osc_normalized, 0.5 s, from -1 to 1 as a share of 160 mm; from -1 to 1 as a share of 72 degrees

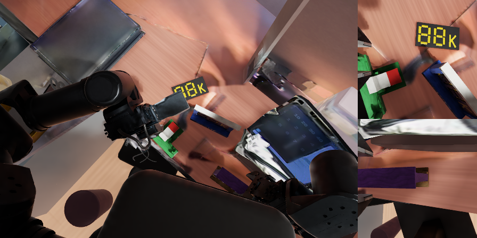R 169 -152 153, 6 18 -98, -93 35 1, 54. L 271 140 110, 25 -11 -96, -73 -67 -12, 34. Camera 154 28 853, 19 6 -98, 31 -95 0

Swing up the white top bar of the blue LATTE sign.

[-0.007, -0.010, 0.000, -0.009, -0.010, 0.015, -0.01, 0.145, -0.488, 0.056, 0.010, 0.051, -0.284, 0.37]
